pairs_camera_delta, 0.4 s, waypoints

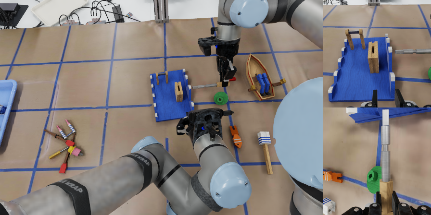R 237 -96 724, 11 81 58, -8 -58 81, 18. L 103 26 638, -9 -42 90, 99 -13 4, 28. Camera 698, -5 -41 -91

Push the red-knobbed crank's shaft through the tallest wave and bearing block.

R: position x=-1 y=-1 z=+0 rotation rx=-0.4 ry=+0.0 rz=+0.0 grip=-18 | L: position x=+16 y=-4 z=+27 rotation rx=+2.7 ry=+1.6 rz=-0.9 grip=-1
